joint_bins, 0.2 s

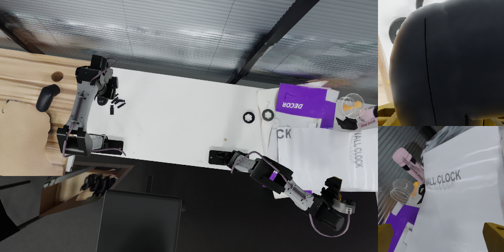R joints -119 98 71 -13 -58 0, -77 -753 221, 56 -76 -33, -77 -33 -55, 81. L joints -3 84 69 -78 0 3, 235 302 138, -4 2 -100, -8 -100 -1, 50. Camera 6 -6 1390, 10 -7 -99, 10 -99 8

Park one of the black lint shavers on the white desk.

125 135 128 143 129 143 217 112 133 132 128 128 125 22
